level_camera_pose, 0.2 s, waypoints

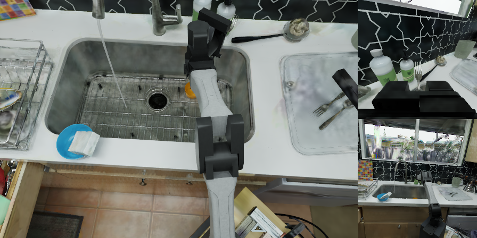R 143 634 581, 55 20 81, 82 1 -57, 8. Camera 996, 0 91 41, 100 0 0
R536658395555520581582501443008

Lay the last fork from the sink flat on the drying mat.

R541660393563521574576499435000
